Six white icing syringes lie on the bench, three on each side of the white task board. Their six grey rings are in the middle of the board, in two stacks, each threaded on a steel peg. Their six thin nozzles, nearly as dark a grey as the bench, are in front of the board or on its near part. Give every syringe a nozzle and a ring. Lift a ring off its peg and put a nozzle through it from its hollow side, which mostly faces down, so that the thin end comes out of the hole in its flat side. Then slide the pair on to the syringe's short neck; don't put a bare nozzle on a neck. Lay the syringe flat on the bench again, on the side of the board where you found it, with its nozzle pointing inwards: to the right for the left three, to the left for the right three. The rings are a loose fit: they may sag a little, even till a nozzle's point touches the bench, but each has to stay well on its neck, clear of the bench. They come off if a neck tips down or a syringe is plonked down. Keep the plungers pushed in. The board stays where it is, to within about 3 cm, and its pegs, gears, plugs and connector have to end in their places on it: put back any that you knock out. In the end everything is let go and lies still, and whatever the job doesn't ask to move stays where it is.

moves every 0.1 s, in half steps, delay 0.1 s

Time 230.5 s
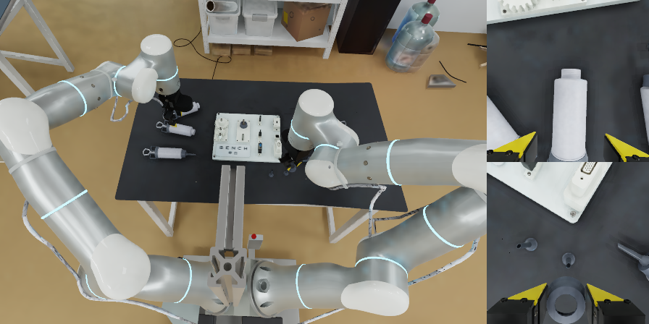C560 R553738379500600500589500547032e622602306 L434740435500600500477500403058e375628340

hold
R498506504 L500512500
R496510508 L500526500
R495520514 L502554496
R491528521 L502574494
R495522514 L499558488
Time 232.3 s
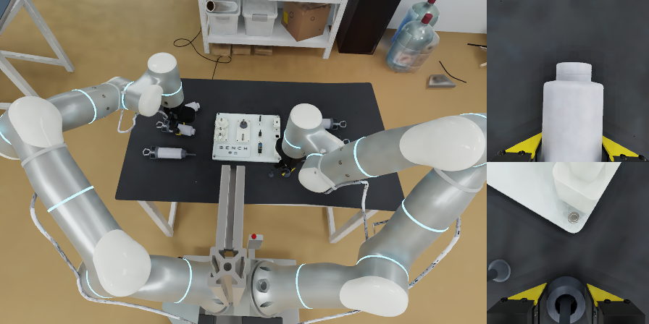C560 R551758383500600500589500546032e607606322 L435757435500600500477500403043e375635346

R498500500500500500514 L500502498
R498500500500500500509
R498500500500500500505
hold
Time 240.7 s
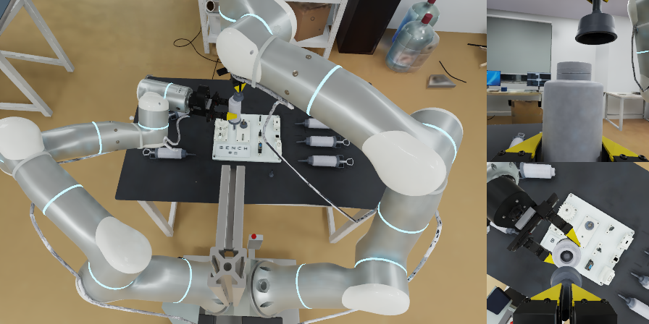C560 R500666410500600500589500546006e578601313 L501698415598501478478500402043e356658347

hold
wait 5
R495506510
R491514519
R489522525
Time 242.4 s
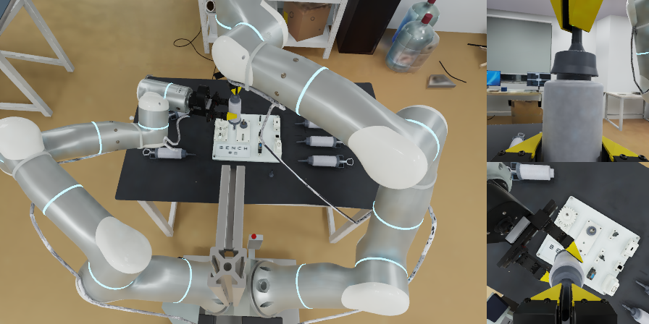C560 R497675416500600500589500546006e575604318 L501698415598501478478500402043e356658347

R497500510
R498500504
R502500500
R504500496
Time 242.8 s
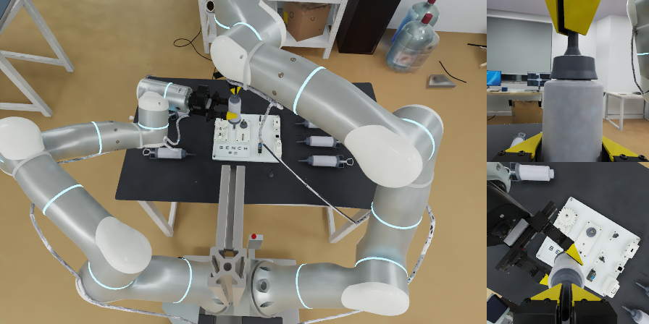C560 R496676417500600500589500546006e574605318 L500698415598501479479500402043e356658347

R504500494
R504500494500500500514
R502500496500498500514
R500500498500498500510
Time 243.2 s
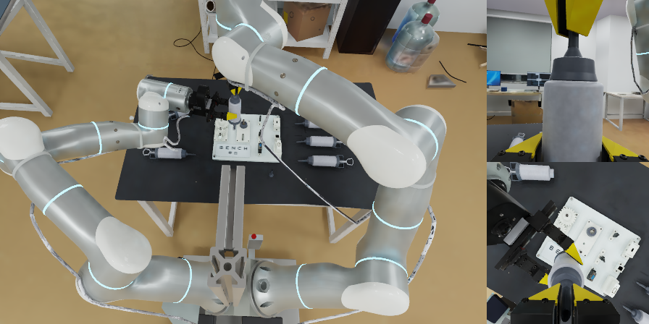C560 R497676416500600500589500546013e575604318 L501698415598501478478500402043e356658347

hold
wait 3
R500502500
R500506500
R502512500
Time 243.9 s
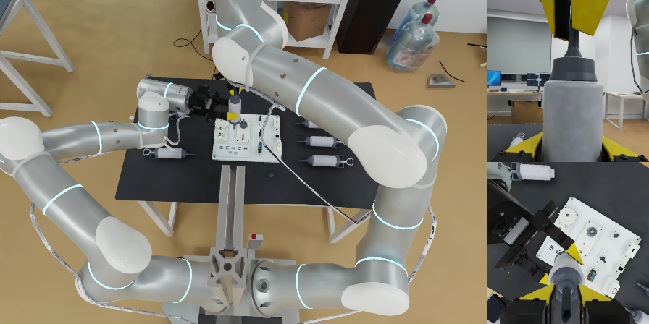C560 R497676416500600500588500547018e575604318 L501698415598501478478500402043e356658347

R502516500
R502512500
R502512500
R502514500
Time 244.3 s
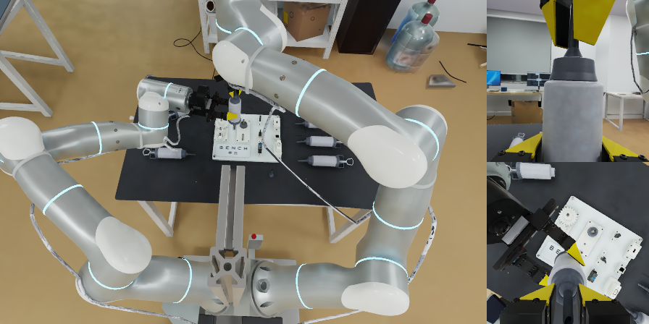C560 R497678416499600500588500547018e575604318 L501698415598501478478500402043e356658347

R504516500
R504514500
R504514502
R504510502
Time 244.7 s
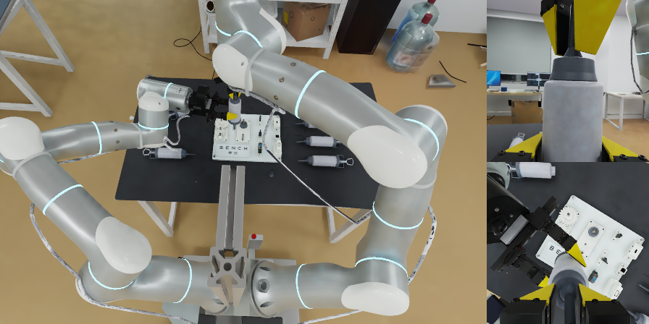C560 R496680416499600500588500547018e575604318 L501698415598501478478500402043e356658347

R506508502
R504504502
R504504502
R502502502
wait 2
R502486502
R502468502
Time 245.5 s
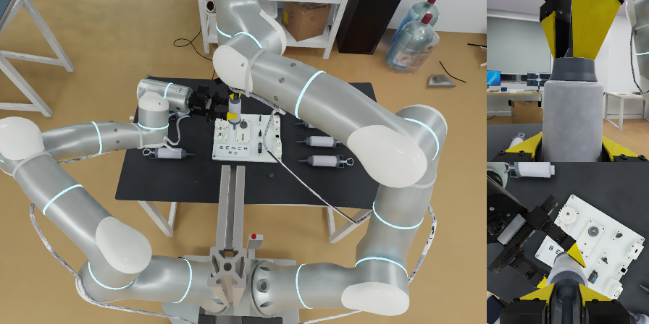C560 R497680416500600500588500547018e575604318 L501698415598501478478500402043e356658347

R497444512
R491428523
R485438523
R504456530 L490506501500498504490
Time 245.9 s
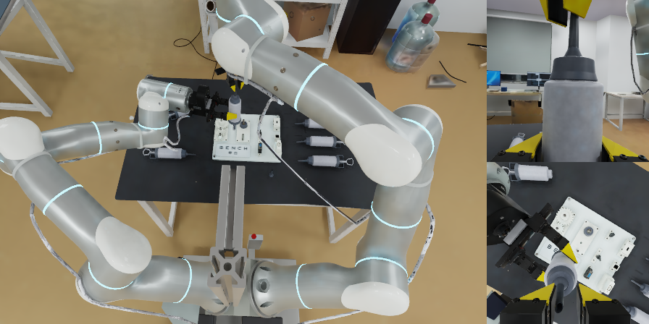C560 R498671418501600499588500547018e574605319 L501698415598501478478500402043e356657347

R524468533 L478510503501498510490
R536498534500502502530 L452520509503496522490
R538524530500502502530 L435526514508496530490
R527528513500500498517 L449516515505496522490
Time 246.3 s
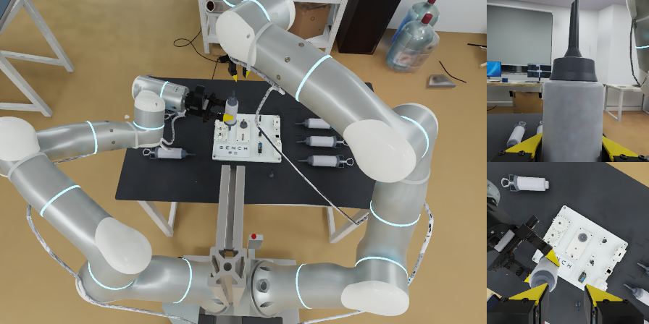C560 R502667424499600500588501547038e574607322 L496701414597510479479499402043e355653344

R515538509 L447516519505494522490
R501546512 L437524511506494528490
R504544508 L441518515505494524490
R507550510 L437518517505494526490
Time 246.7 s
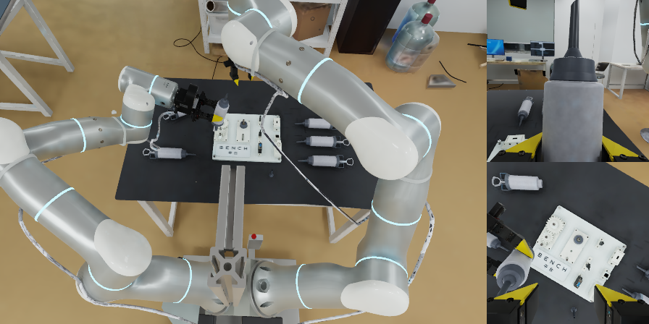C560 R504674427499600501589500546047e575607323 L485705416595527482482500402043e354646338

R503552514 L433526516506496530490
R503546510 L439518517505494524490
R504550508 L437518519505494524490
R503552512 L431524516506494530490
